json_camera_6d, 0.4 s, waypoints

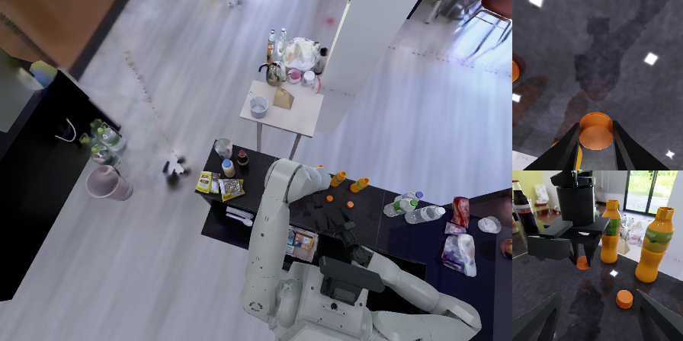R 368 204 1220, -38 -81 45, 92 -37 12, 72. L 278 105 1321, 0 30 95, -99 13 -4, 31. Camera 1340, 0 -31 -95
{"right": {"position": [0.368, 0.204, 1.220], "rotation": [-0.069, -0.456, -0.888, 0.922, -0.368, 0.117], "gripper": 0.072}, "left": {"position": [0.278, 0.105, 1.321], "rotation": [0.130, 0.945, -0.301, -0.991, 0.125, -0.037], "gripper": 0.031}}

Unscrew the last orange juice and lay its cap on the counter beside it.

{"right": {"position": [0.368, 0.204, 1.220], "rotation": [-0.068, -0.455, -0.888, 0.922, -0.369, 0.119], "gripper": 0.072}, "left": {"position": [0.280, 0.112, 1.341], "rotation": [0.125, 0.946, -0.298, -0.992, 0.121, -0.030], "gripper": 0.000}}
